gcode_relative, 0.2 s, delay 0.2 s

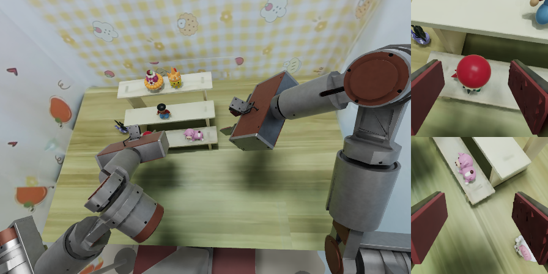R 444 -143 195, 21 54 -81, 93 -37 0, 52. L 424 113 115, 63 22 -75, 32 -95 0, 52. Camera 217 -140 627, 39 12 -91, 10 -99 -10

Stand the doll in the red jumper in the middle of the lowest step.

T2 G91 G1 X19.9 Y-15.9 Z27.5 A-0.3 B0.5 C-5.4 S51.4
